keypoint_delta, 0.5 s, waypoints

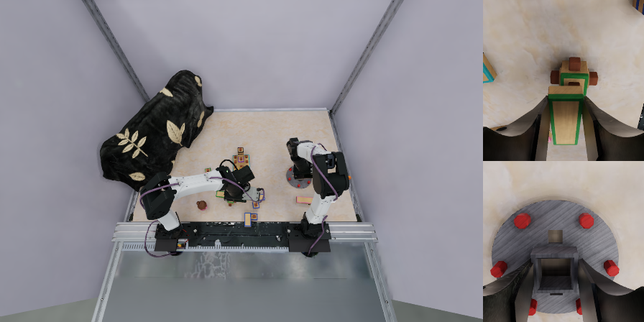R 298 956 432, 49 87 -10, -19 0 -98, 44. L -64 910 306, 18 98 2, -17 5 -98, 31. Camera 979, -2 88 48, 100 2 0

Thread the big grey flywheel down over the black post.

R500500500492500457509500543 L494504495498500524488504463
